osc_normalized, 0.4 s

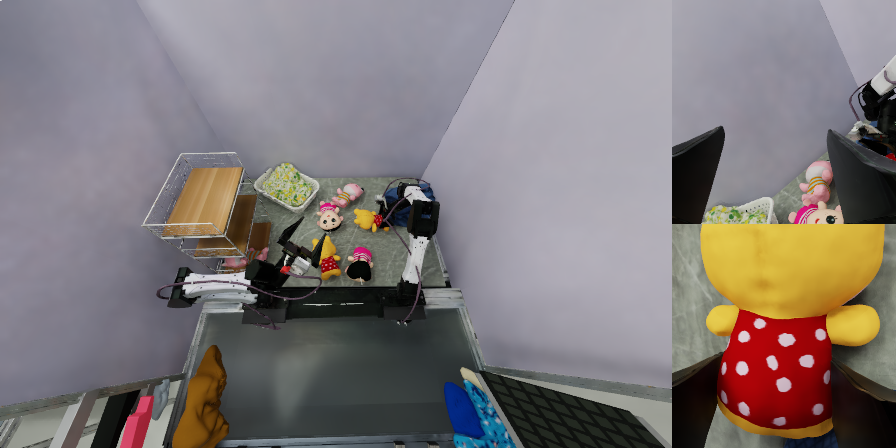R 403 -255 42, -9 74 -66, 98 -5 -19, 77. L 140 71 421, 60 -62 50, -40 -78 -49, 85. Camera -174 10 971, 52 -2 -86, -2 -100 1

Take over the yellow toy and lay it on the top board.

[-0.047, 0.027, 0.194, 0.004, 0.097, -0.050, 0.18, 0.272, -0.050, -0.195, 0.043, 0.233, 0.346, -0.57]
